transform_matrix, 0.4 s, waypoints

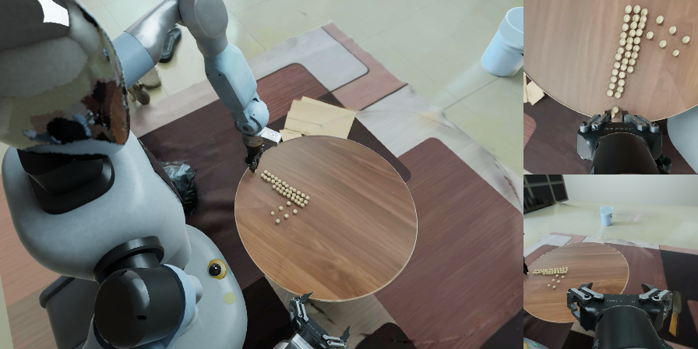R 307 -323 266, 79 23 -57, 27 -96 -1, 104. L 420 228 19, 1 0 -100, -82 -57 0, 19. Camera 83 -387 1152, 26 44 -86, 86 -51 0
right matrix: 0.550 0.272 0.790 0.307 0.146 -0.962 0.229 -0.323 0.822 -0.011 -0.569 0.266; gripper: 0.104
left matrix: 0.573 -0.819 0.005 0.420 -0.819 -0.573 0.001 0.228 0.002 -0.005 -1.000 0.019; gripper: 0.019

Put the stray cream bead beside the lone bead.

left matrix: 0.573 -0.820 0.005 0.421 -0.820 -0.573 0.001 0.226 0.001 -0.005 -1.000 0.014; gripper: 0.003
